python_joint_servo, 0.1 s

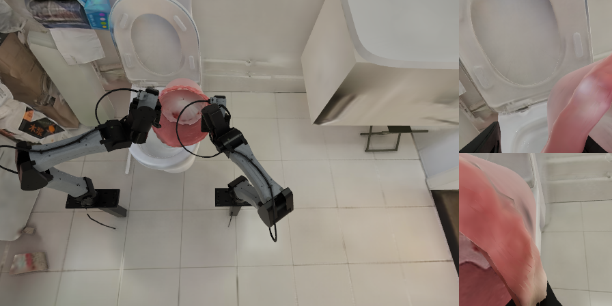R joints 34 52 53 -39 17 25, 266 -193 625, 79 17 -59, 9 -98 -17, 3. L joints -65 83 74 -21 -57 -10, 290 26 699, 96 -7 -27, -14 -95 -27, 47. Camera -256 -205 1505, 38 -6 -92, -2 -100 5
right.servo_j([0.589, 0.915, 0.931, -0.687, 0.297, 0.441])
right.gripper.move(0.003)
left.servo_j([-1.129, 1.446, 1.288, -0.366, -0.998, -0.169])
left.gripper.move(0.047)

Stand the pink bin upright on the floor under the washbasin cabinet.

right.servo_j([0.588, 0.898, 0.935, -0.606, 0.301, 0.556])
right.gripper.move(0.000)
left.servo_j([-1.129, 1.442, 1.284, -0.348, -1.013, -0.191])
left.gripper.move(0.052)
